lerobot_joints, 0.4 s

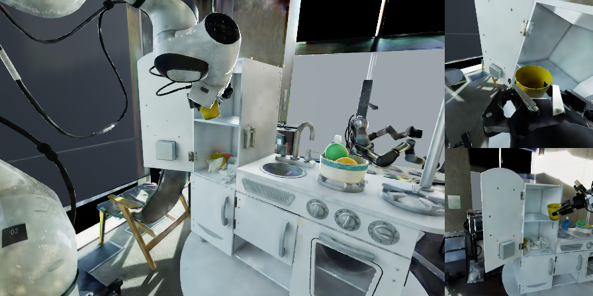R joints -15 -35 4 -140 70 132 75, 526 29 671, 71 54 -45, 69 -68 26, 71. Camera -84 -362 699, 85 46 -24, 48 -87 3
{"j1.pos": -15.4, "j2.pos": -34.5, "j3.pos": 4.3, "j4.pos": -139.9, "j5.pos": 70.0, "j6.pos": 132.4, "j7.pos": 75.1, "grip.pos": 79}

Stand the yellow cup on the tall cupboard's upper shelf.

{"j1.pos": -13.2, "j2.pos": -33.7, "j3.pos": 12.7, "j4.pos": -141.2, "j5.pos": 82.2, "j6.pos": 147.6, "j7.pos": 82.0, "grip.pos": 35}
